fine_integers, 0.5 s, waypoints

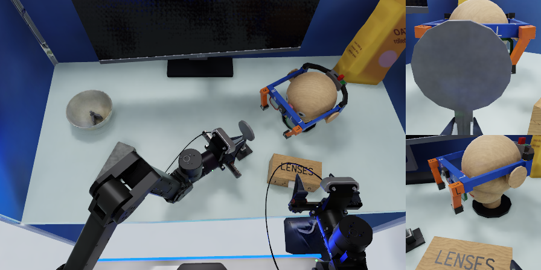R 240 -292 154, 97 5 -25, 2 -99 -13, 87. L 383 -127 88, 55 -83 1, -84 -55 0, 14. Camera -4 -5 864, 46 -1 -89, -2 -100 0
23986,-29202,15421,-23947,1003,-18513,8683,38284,-12686,8846,16168,-8677,16276,1354

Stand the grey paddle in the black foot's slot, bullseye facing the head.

23984,-29204,15423,-23953,1020,-18496,8738,38395,-12516,6883,16364,-8606,16174,0
